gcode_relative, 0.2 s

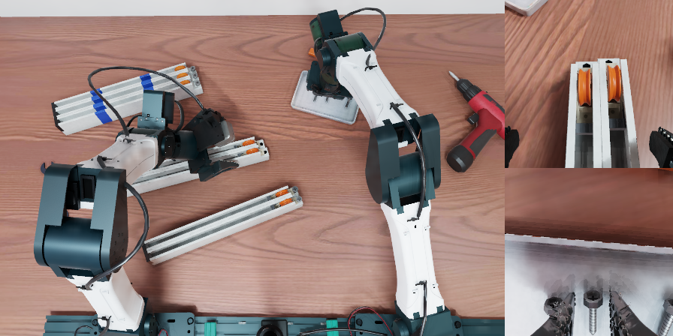R 534 -134 22, 26 -5 -96, -22 -98 0, 22. L 376 97 58, 22 -75 -63, -97 -25 -4, 80. Camera 21 10 900, 34 4 -94, 1 -100 -4

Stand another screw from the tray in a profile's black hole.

T1 G91 G1 X-0.1 Y0.0 Z-2.2 A0.0 B0.0 C0.0 S23.0
T2 G91 G1 X0.4 Y0.1 Z-3.8 A0.0 B-0.1 C-0.1 S80.3
